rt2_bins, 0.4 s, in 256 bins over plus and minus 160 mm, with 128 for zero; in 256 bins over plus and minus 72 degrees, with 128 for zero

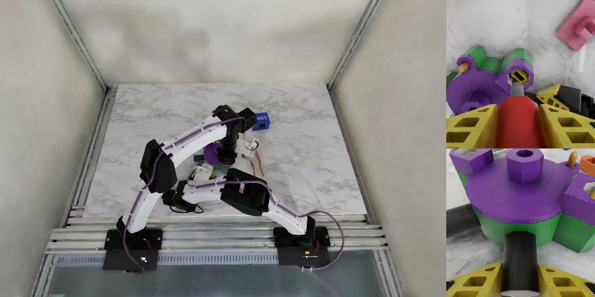R 248 41 26, 84 -34 -43, -37 -93 1, 26. L 271 -37 125, 2 -2 -100, -99 15 -2, 30. Camera -171 -4 943, 51 -2 -86, -1 -100 1

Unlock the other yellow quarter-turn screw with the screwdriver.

0 128 128 128 128 128 128 255 127 129 128 128 128 128 255
